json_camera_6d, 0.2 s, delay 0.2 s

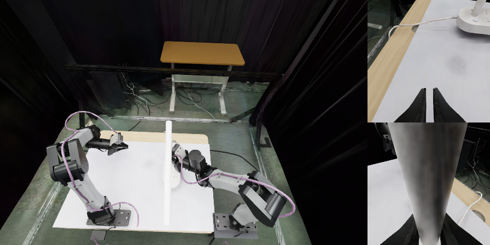R -73 175 797, -82 -23 52, 53 -65 55, 21. L -339 142 882, 79 22 57, 23 75 -62, 7. Camera 904, 3 -62 -78
{"right": {"position": [-0.073, 0.175, 0.797], "rotation": [-0.213, -0.724, -0.656, 0.528, -0.650, 0.546], "gripper": 0.021}, "left": {"position": [-0.339, 0.142, 0.882], "rotation": [0.563, -0.620, -0.547, 0.231, 0.753, -0.616], "gripper": 0.007}}

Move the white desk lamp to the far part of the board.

{"right": {"position": [-0.094, 0.164, 0.807], "rotation": [-0.214, -0.724, -0.656, 0.542, -0.647, 0.536], "gripper": 0.000}, "left": {"position": [-0.339, 0.142, 0.881], "rotation": [0.563, -0.620, -0.547, 0.231, 0.753, -0.616], "gripper": 0.007}}
